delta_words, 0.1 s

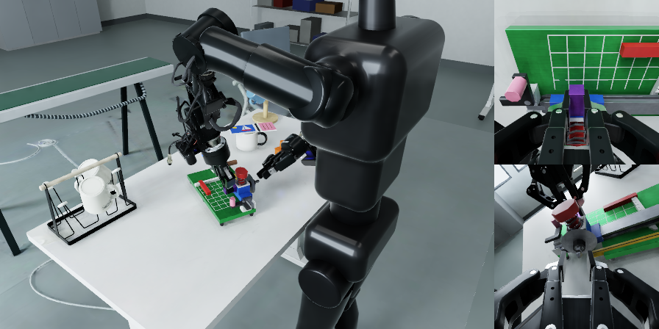R 48 622 971, -71 35 -61, -44 46 77, 31. L -57 628 909, 22 97 14, -47 -1 88, 16. Camera 704, 0 52 86, 100 0 0

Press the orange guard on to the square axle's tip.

R right 9 up 3 away 20 tipaway 6 ccw 5 open 10 L tipaway 0 close 16
